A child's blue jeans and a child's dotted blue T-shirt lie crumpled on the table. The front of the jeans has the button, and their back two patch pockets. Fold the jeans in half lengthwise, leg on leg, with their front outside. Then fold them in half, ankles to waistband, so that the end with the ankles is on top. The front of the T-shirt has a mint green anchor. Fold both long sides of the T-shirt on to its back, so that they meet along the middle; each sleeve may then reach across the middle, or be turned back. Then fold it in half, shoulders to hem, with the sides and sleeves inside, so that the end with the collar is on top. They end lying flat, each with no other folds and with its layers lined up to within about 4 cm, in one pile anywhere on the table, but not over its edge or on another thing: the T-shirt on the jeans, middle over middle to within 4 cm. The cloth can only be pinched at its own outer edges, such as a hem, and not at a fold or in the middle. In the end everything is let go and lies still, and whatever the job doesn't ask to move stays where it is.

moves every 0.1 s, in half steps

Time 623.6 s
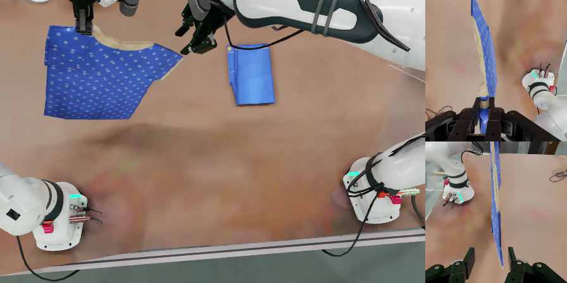C575 R482694371435574483473498596051e619631311 L436657357471596497509500400012e378627283

R475492517
R489494510
R496498509
R499502512
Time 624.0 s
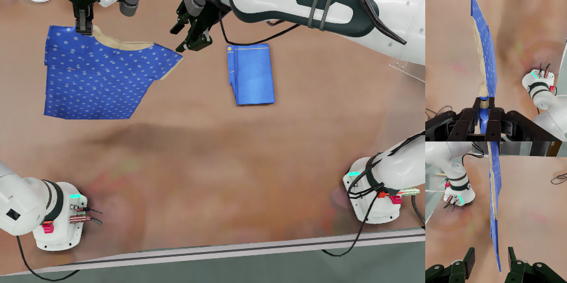C575 R480692372435574482472498596051e617631314 L436657357471596497509500400012e378627283

R499504512
R498504510
R499504507
R500504504
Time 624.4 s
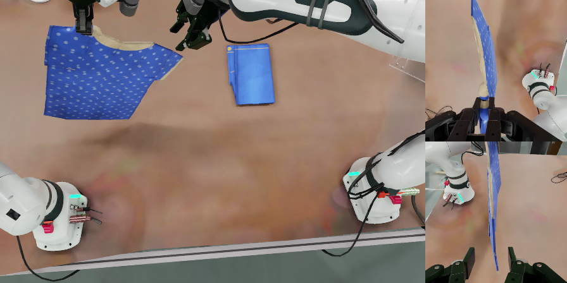C575 R479693373436575482471498596051e617632315 L436657357471596497509500400012e378627283

hold
hold
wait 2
R491506496
R481516494
